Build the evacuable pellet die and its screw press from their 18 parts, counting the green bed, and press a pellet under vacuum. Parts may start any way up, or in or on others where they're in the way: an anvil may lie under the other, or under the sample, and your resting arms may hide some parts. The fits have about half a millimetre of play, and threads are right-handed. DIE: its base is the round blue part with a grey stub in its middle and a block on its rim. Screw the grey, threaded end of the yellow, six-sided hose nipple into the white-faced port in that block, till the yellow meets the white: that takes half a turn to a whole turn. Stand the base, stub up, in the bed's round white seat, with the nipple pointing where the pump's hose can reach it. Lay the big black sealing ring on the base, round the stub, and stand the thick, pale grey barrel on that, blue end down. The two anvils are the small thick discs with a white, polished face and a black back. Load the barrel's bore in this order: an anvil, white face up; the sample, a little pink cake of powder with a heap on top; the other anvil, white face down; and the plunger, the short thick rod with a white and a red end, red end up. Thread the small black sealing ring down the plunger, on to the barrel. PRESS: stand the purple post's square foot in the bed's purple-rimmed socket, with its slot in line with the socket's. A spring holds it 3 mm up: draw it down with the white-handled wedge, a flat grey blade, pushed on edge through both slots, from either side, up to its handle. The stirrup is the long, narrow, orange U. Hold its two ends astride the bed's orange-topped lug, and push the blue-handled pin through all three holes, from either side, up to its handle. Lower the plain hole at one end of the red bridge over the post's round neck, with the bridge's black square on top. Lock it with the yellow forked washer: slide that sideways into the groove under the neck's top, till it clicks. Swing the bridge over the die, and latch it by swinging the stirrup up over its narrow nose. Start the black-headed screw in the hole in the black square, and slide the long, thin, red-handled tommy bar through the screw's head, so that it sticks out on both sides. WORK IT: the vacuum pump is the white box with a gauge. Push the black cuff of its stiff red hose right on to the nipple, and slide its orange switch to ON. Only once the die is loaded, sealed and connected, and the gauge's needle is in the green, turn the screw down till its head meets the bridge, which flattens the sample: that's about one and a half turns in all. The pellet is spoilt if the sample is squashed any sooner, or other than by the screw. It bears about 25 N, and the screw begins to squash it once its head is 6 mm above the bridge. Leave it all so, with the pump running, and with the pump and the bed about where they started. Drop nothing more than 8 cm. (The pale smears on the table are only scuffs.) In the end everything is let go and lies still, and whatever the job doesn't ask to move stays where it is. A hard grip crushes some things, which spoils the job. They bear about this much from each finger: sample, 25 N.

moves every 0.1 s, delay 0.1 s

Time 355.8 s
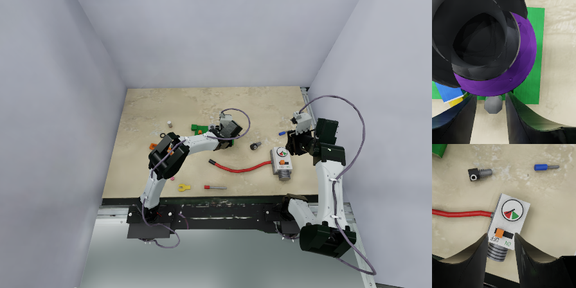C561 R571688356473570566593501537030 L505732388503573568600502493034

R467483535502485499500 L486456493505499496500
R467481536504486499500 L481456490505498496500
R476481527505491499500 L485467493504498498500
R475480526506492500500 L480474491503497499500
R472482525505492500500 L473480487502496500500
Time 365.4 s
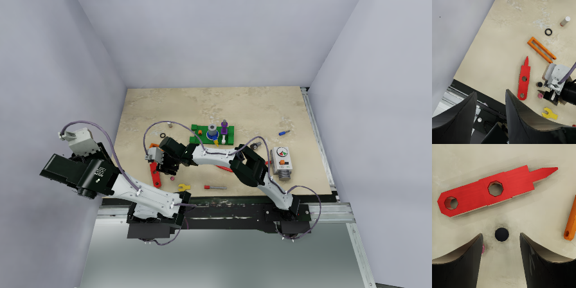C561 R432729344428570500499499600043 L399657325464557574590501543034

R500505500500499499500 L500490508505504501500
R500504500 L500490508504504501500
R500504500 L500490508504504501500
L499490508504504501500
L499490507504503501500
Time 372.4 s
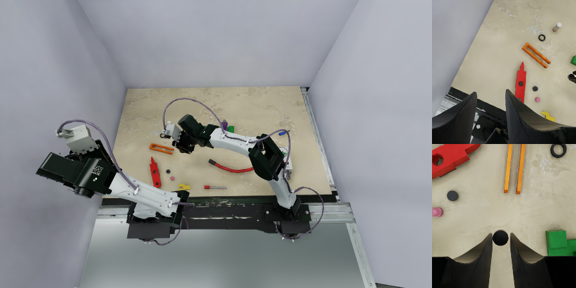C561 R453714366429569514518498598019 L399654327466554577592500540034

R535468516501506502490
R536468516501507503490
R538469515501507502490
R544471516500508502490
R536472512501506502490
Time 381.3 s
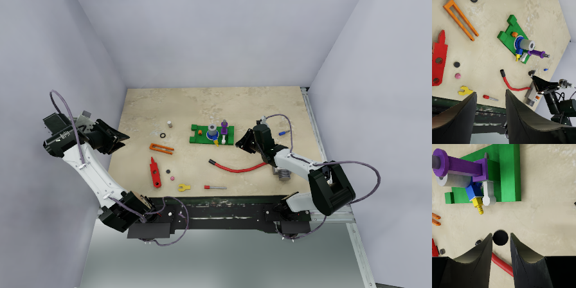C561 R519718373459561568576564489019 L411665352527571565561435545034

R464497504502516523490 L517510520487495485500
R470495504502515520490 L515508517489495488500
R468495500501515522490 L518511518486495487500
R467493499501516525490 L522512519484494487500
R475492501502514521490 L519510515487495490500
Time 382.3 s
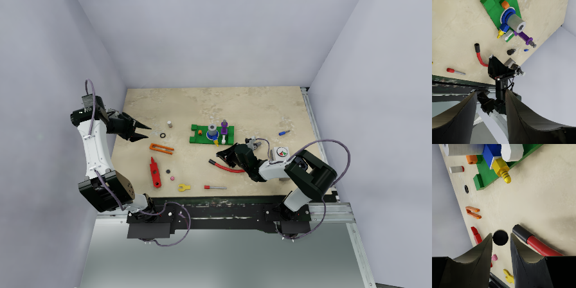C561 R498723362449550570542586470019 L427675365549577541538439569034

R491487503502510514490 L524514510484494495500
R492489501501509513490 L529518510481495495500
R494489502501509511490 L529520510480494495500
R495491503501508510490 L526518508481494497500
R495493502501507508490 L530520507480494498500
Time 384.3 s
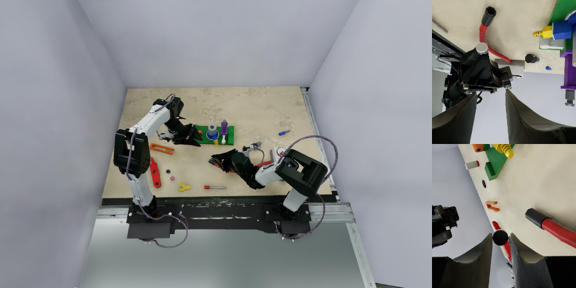C561 R493722358445543572522590463019 L479707366549584476524513596034

R501494506503505502490 L510517489491495508500
R501494506503504502490 L507515489492496507500
R501494506503504502490 L506517488492498507500
R501494506503504502490 L503519486492498507500
R501494506503504502490 L501519486492499506500
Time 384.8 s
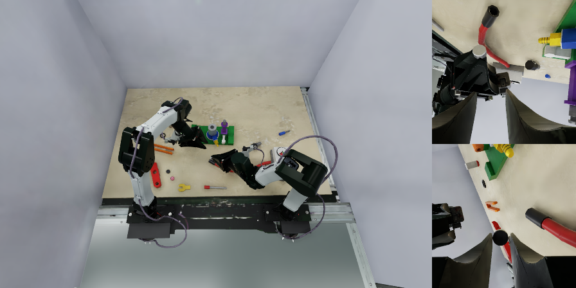C561 R493722358445543572522590463019 L483710365548584474521518596034

R501494505503504502490 L500518485493499506500
R501495505502504502490 L499517485493500506500
R501496504502504502490 L499516485494500506500
R500498502501503501490 L498515485494500506500
R500498502 L498515484494500506500
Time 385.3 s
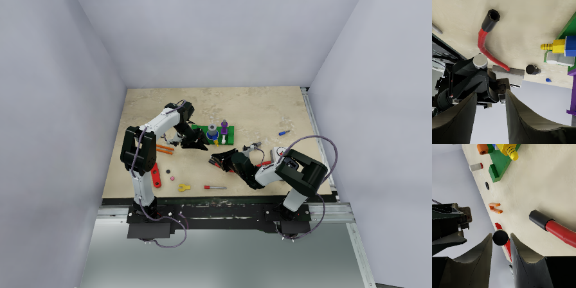C561 R493721359446541574520591464019 L485713365548584474521518596034

L497515485494499506500
L497515485494499506500
L496513486494499505500
L496511487494500505500
L495509488494500505500
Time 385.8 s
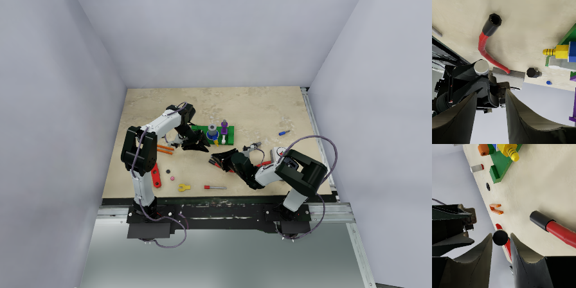C561 R493721359447541574520591464019 L486715364547584473520519596034

L495509487494500505500
L495508487494500505500
L495508487494500505500
L495508487494500505500
L495508487494500505500
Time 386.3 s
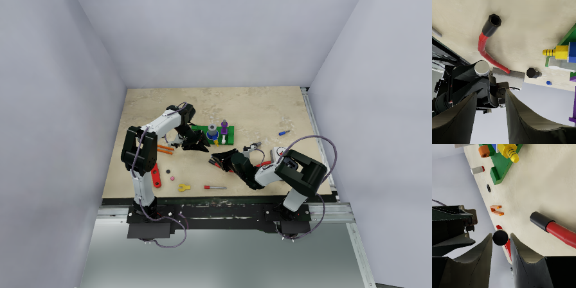C561 R493721360448540575519591464019 L486715364547584473520519596034

L495508487494500505500
L495508488494500505500
L496507489495500505500
L497504492496500503500
L497502495497500502500
L497501496498500502500
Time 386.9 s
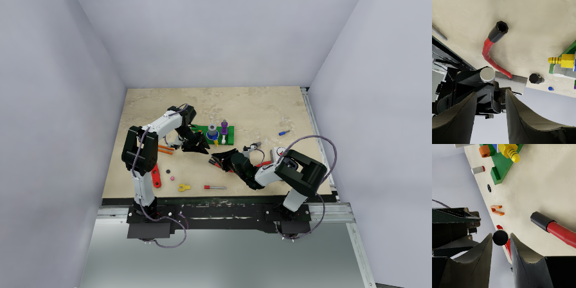C561 R493721360448540575519591464019 L485716362545584471520523595034

L498501496
L498501496
L498501496
L498501496
L498501497
L498501496
L498501497
L498501497
L499500497
L499500497
L499500497
L499500497
L499500497
L499500498
hold
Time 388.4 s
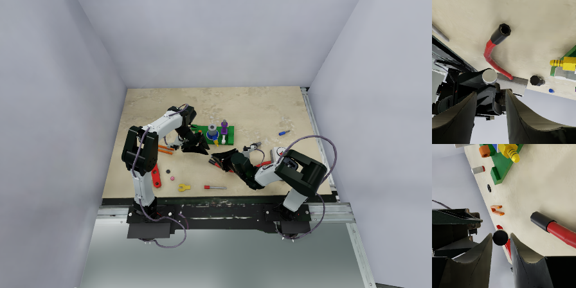C561 R493721360448540575519591464019 L485717361544585469520524595034

hold
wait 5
L502504499499500500500
L504508497497500501500
L504509496497501501500
L505511496497501501500
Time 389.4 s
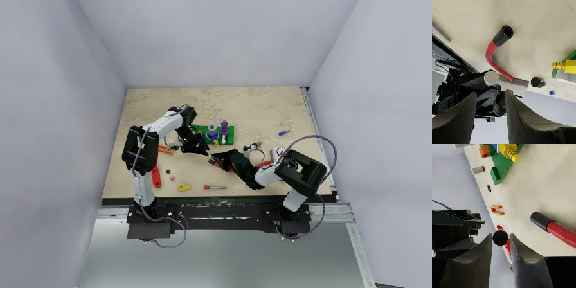C561 R493721360448540575519591464019 L485718360542584467520527594034

L505509497497501500500
L504507498
L504506498
L504505499498500499500
L505505499
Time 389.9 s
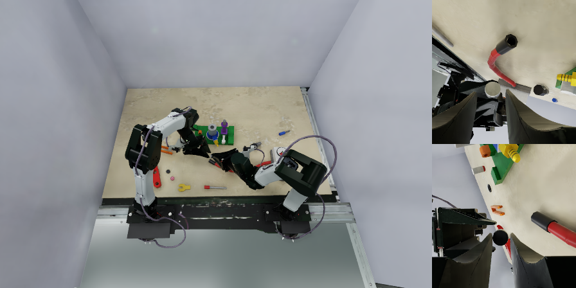C561 R493720360448540575519591464019 L486721358541584464520530593034

L505506499
L505503500
L504501501
L504501502
L503501502
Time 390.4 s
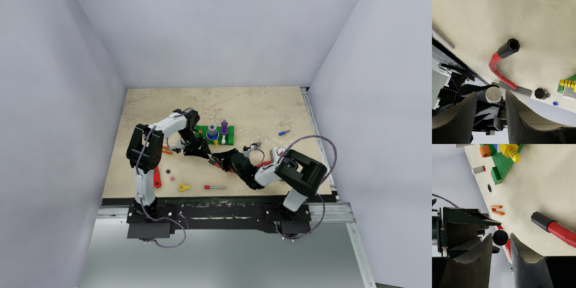C561 R493720360448540575519591464019 L486722358540584463520531593034

L503501502
L503501502
L503501502
L503501502
L503500501
L503500501
L503499500
L503499500
L502498500
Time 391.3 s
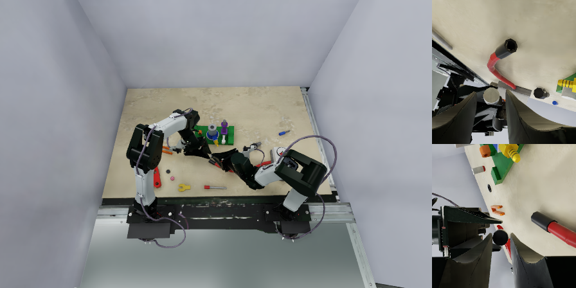C561 R493720360448540575519591464019 L486722358541584464520530593034

L502498500
L502498499
L502498499
L502498499
L502498499
L503500499499500499500
L503501498
L503502498499501500500
L503503498
L502502499
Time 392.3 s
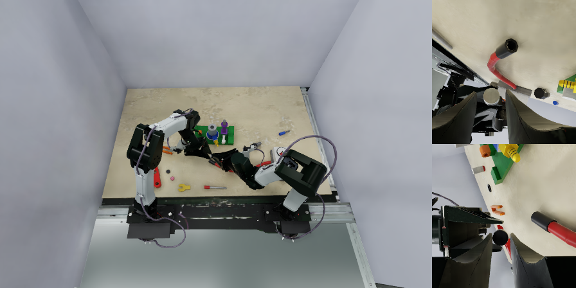C561 R493720360448540575519591464019 L487723358541583463521531593034

hold
hold
hold
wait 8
L501499501500500500474
L501499501500500500474
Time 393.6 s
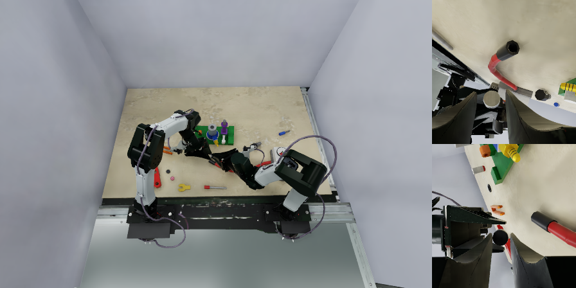C561 R493720360448540575519591464019 L487723358541583462521532593027

L501499501500500500482
L500499501501500500491
L501499501501500500491
L500499501501500500491
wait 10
R500500500500500500514
R501501500500500500512
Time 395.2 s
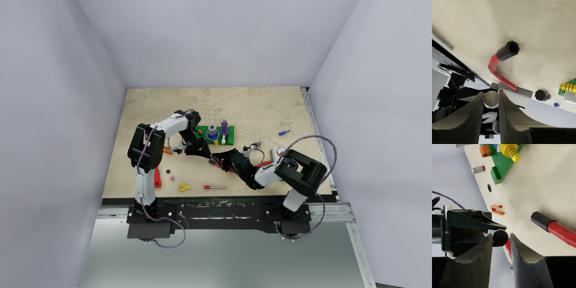C561 R493721360448540575519591464020 L487723358541583462521532592019

R501501499500500500511
hold
hold
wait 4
R501502499
R501502499
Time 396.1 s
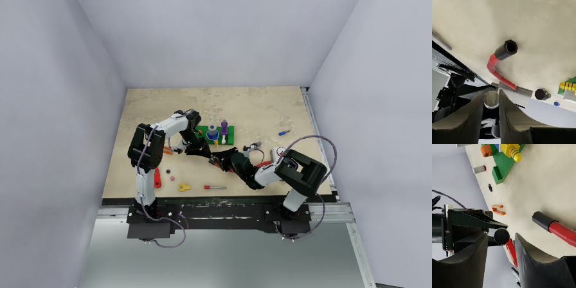C561 R493720360447540575518592465031 L488724358541583463521531593019

R501502499
R501502499
R501502499
R501502500
R508497490500499501500
R514491481501499502500
R523488481504497497500
R528483488507496492500
R530489506508496484500
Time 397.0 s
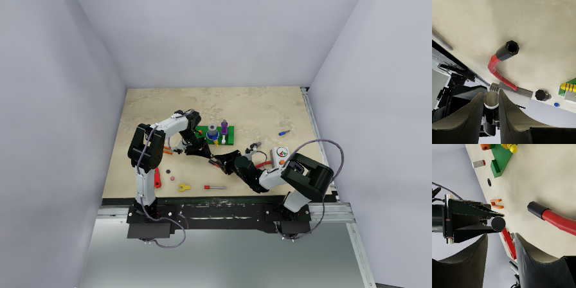C561 R496716355445536575519593469031 L487724358540583462521531593019

R531502517507496476500
R535514523505496470500
R532514523504494468500
R532504522505491469500
R534497521506490470500
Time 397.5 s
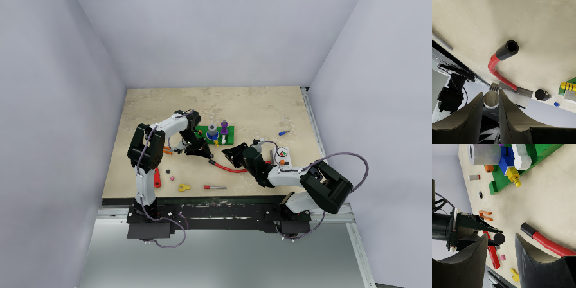C561 R508715364454543577544587478031 L487723358541583463521531593019

R538496518505489470500
R541496515504489470500
R544496510502488470500 L501498503505503501490
R546494507502487471500 L501497506509507501490
R535496502501489477500 L501496507510507501490
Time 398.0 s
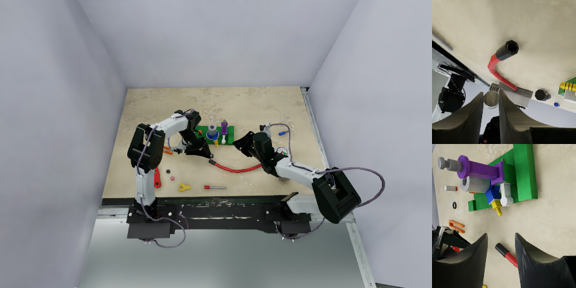C561 R523711372462551577571569489031 L487723358539585464521530593019

R535494498500489478500 L503495510514511500490
R536493496500488478500 L504494511517514500490
R533491497499490482500 L505494511517514500490
R538485497501490482500 L505494513519516500490
R538485493500489481500 L505494514520516500490
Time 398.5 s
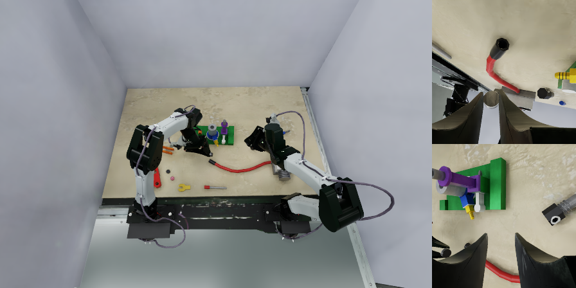C561 R537708374468558575586551497031 L486722360534590471530519594019

R536487491500489483500 L505495515519515500490
R538484488500489483500 L506495516520516499490
R539483484499488482500 L506494517521516499490
R536483483499488483500 L507494517521516499490
R536481480499487483500 L507493518522516499490
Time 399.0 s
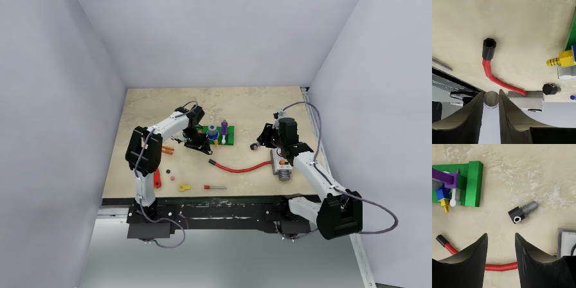C561 R551702373473562573594532507031 L486720363529594483543503590019

R535481476499486483500 L507493518522517500490
R533483474498486485500 L507494518521516500490
R531482472499486485500 L507494520523517500490
R529481469499485486500 L508493522525519500490
R523483469498486487500 L508492523527521500490
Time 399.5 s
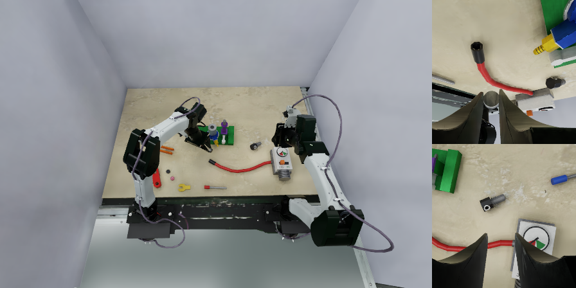C561 R565695367477566572597513520031 L486718367526597497557487581019

R519484470498487489500 L507492523529522501490
R512488474498489492500 L506494522529522501490
R509491476498490494500 L506496522529522502490
R506493479498492496500 L506496523529522502490
R504492482499493497500 L508495525529522502490
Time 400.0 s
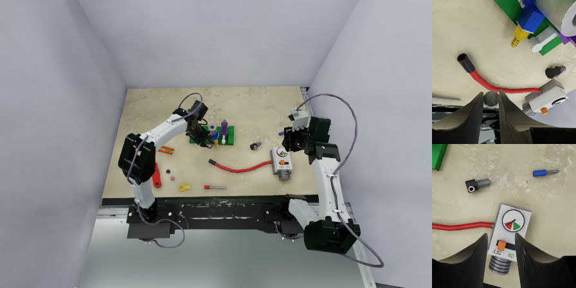C561 R572690360478569569595501530031 L487715371527595517573468561019

R501492485499495498500 L508494526530522502490
R501492487499496499500 L509492527530522502490
R500493489499497500500 L509492527531522502490
R501493490 L510490528532522502490
R500494491 L510489528532521501490
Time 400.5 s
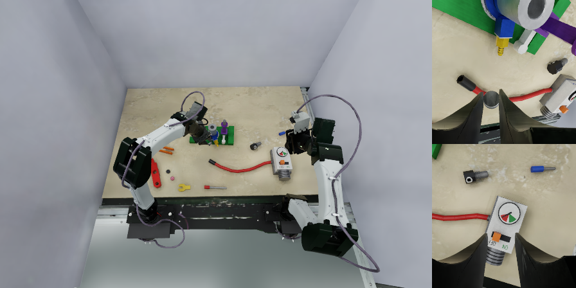C561 R573689357478570568594497534031 L487714376530589535585458533019

R499494493 L511487529532521501490
R498494494 L512485530533521501490
R497494494 L513484531533522501490
R498494494 L512484531534522501490
R498494495 L512482531534521500490
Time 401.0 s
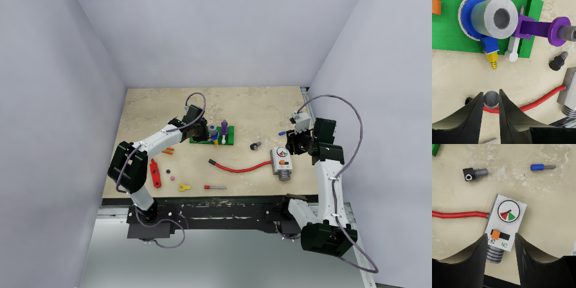C561 R573689356477570567594497534031 L487712381538578550590456501019

R498494495 L512481530534521500490
R498494495 L512478531534521499490
R498494495 L513476531534522498490
R498494495 L512475530534522498490
R498495496 L512474528533521498490
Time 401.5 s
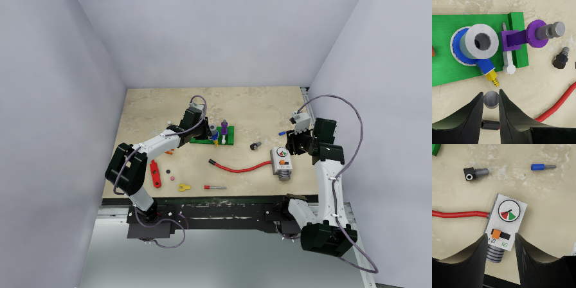C561 R573688356477570568594498534031 L488711386548564560588462470019

R498497497 L513474525531520498490
R498500498 L514473523529518497490
R499501499 L513475521528517497490
L512477520527516497490
L511479519526516498490
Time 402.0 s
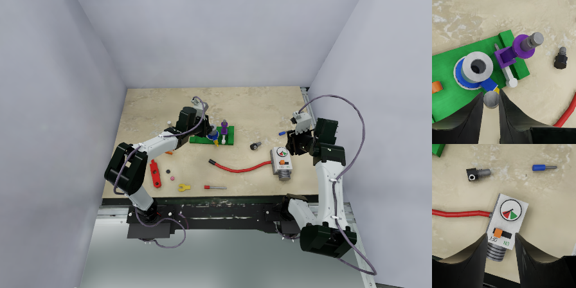C561 R573687355476570568594499535031 L489708391559551563580472447019

L510482516522513498490
L510485513517510498490
L509491509513507498490
L508494508510505498490
L507495508509504498490
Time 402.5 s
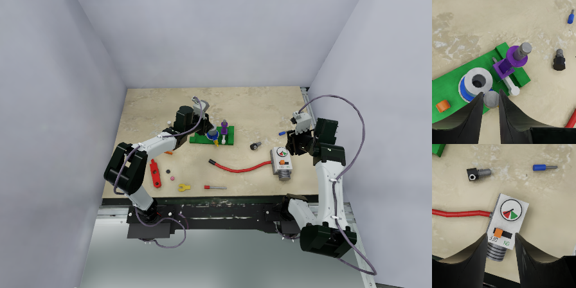C561 R573687355476570568594499535031 L490704393565543563575478438019

L507495508508504498490
L507496508508504498490
L507496508508503498490
L506496508508503498490
L506496508508503498490
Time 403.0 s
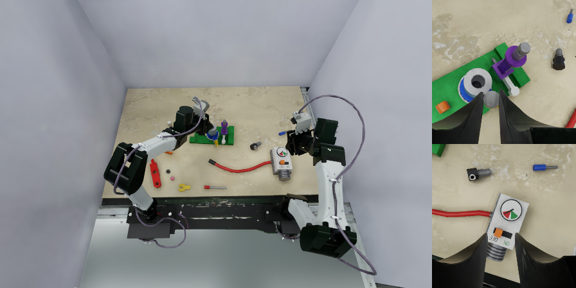C561 R573687355476570568594499535031 L490704393565542563575478437019

L506496508507503498490
L506496508507503498490
L506496508507503498490
L506496508507503498490
L507494512514508499490
L507492515520513499490
L506491517524515500490
L506488516525516500490
L508490514523516500490
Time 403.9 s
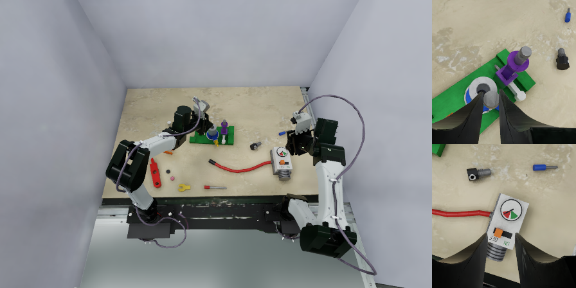C561 R573687355476570568594499535031 L490704397571535561568488427019

L509494512521515500490
L508502508515511500490
L507506506511507500490
L506505504508505499490
L505504503506503499490
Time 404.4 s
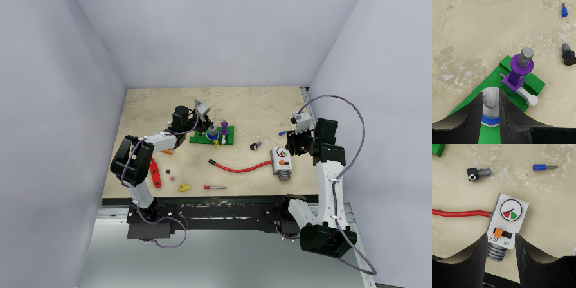C561 R573688355476570567594499535031 L492706399578528556559499419019

L504504503505502499490
L503504503504502499490
L503505503504501499490
L503505503503501499490
L503505503503501499490
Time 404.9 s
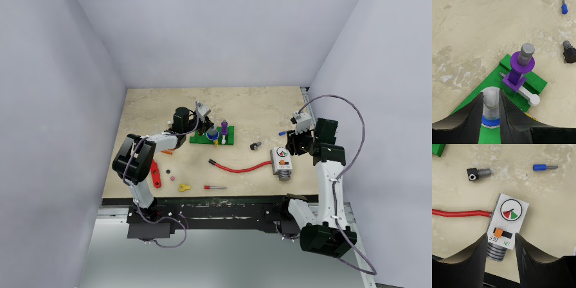C561 R573688355476570567594499535031 L492708399578528556558499419019

L503504503503501499490
L503502503504501499490
L503501503504501499490
L503500503504501499490
L503500503504501499490
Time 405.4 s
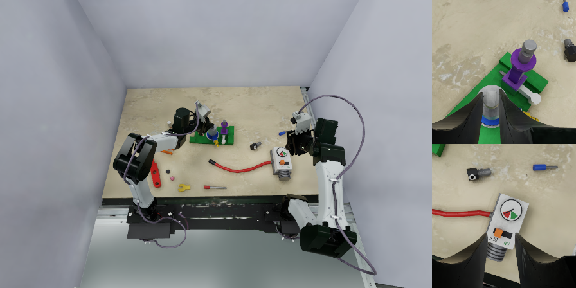C561 R573688355476570567594499535031 L492709399578528555558499419019

L503500503503501499490
L503500503504501499490
L503499503504501499490
L503499503504501499490
L503499503503501499490
L503499503503501499490
L503499503503501499490
L503499503503501499490
L503499503503501499490
L502499502503501499490
L502498502503501499490
L501496501503501499490
L501497501
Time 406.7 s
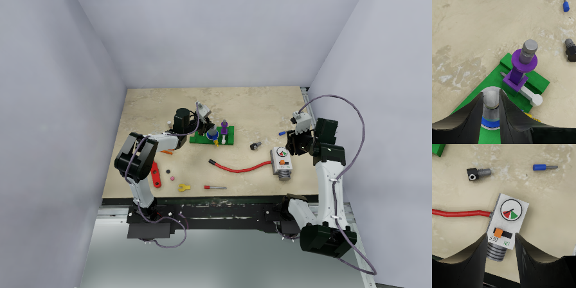C561 R573688355476570567594499535031 L493709400579527555557500418019

hold
hold
hold
hold
L500503500
L500505500499500501490
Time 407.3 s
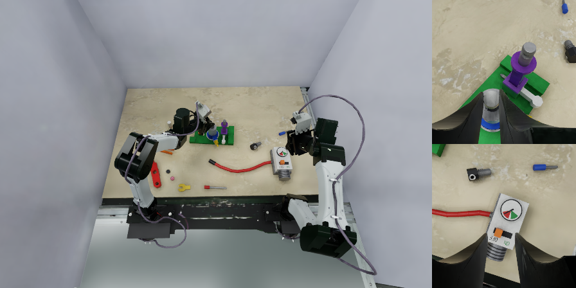C561 R573688355476570567594499535031 L493709400579526555557501418019

L500507500
L500508499497500501490
L500507499
L500506499
L500504499
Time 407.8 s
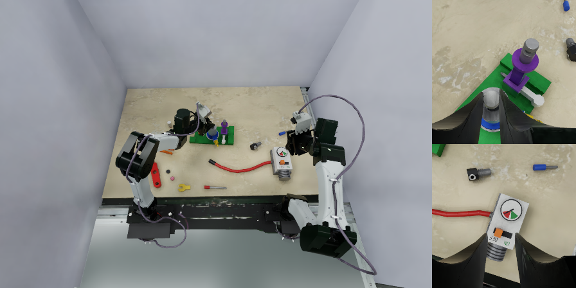C561 R573688355476570567594499535031 L493711400579527555557501418019

L500503499
L500502499
hold
hold
hold
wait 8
